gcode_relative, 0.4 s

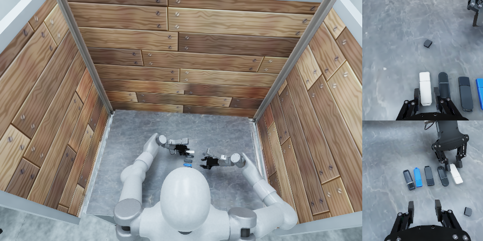R 415 -121 86, 16 75 -64, 98 -20 0, 36. L 522 -15 24, 7 -77 -64, -100 -4 -5, 25. Camera -88 34 1356, 55 1 -84, 5 -100 3

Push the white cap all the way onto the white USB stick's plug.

T1 G91 G1 X0.0 Y0.0 Z0.0 A0.0 B0.0 C0.0 S36.1
T2 G91 G1 X-2.5 Y34.8 Z45.5 A0.0 B0.0 C0.0 S25.3
